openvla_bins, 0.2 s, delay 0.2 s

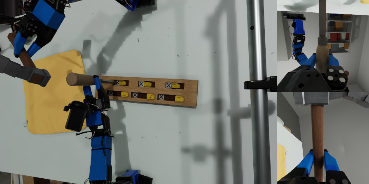R -274 -95 486, -59 78 22, -57 -20 -80, 16. L -139 -30 623, -17 -98 11, -90 20 38, 29. Camera 699, -38 1 -93

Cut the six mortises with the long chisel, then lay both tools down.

139 133 153 137 100 124 0 128 128 128 128 128 128 0
